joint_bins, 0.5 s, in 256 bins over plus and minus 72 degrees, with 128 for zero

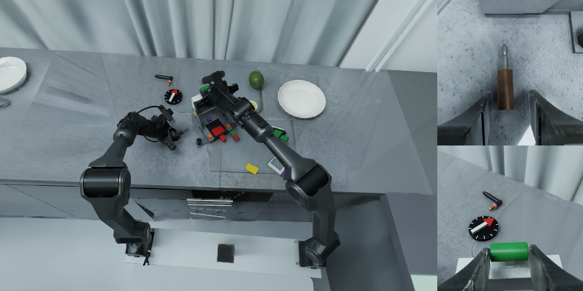R joints 44 116 -112 -13 29 15, 458 98 188, 71 52 -47, 59 -81 0, 32. L joints 6 95 -61 -43 49 83, 369 218 23, 33 -46 -82, -80 -60 2, 27. Camera -115 28 873, 47 2 -88, 6 -100 1

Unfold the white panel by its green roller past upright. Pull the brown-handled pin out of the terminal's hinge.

127 138 119 122 118 133 0 128 128 128 128 128 128 71
